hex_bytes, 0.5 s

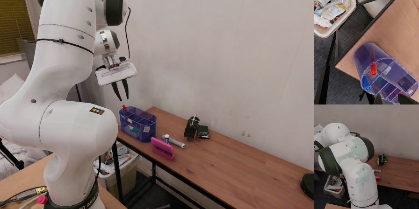R -168 437 870, 29 86 -41, 96 -29 7, 30. Camera 616, 0 48 88, 100 0 0

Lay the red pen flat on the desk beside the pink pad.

89075A7D47B7754868A90
